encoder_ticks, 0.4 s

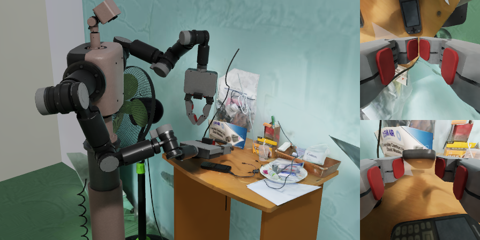R joints -80 111 -114 86 41 -49 124, 526 83 70, 41 87 -26, 90 -44 -3, 52. L joints -162 -111 134 -57 -44 122 40, 406 209 121, -7 4 -100, -98 18 8, 10. Camera 530 -1713 842, -10 93 -34, 99 11 0
1137,3306,750,3023,2515,1493,3460,52,210,786,3578,1404,1544,3436,2506,10

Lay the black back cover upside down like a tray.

1110,3298,718,3037,2487,1556,3495,51,210,786,3578,1404,1544,3436,2506,9
